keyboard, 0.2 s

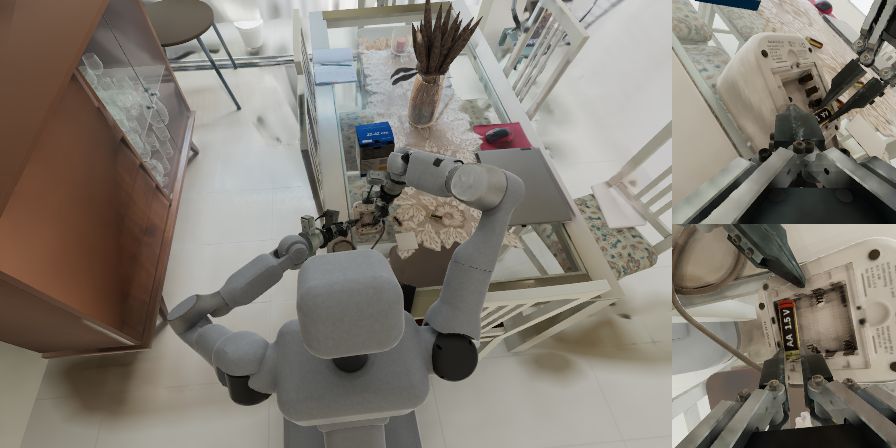R 110 1095 684, -23 97 -9, -2 9 100, 14. L 52 1089 693, 71 36 61, 70 -47 -54, 0. Camera 1143, -2 85 53, 100 3 0

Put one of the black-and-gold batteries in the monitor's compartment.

R> z15
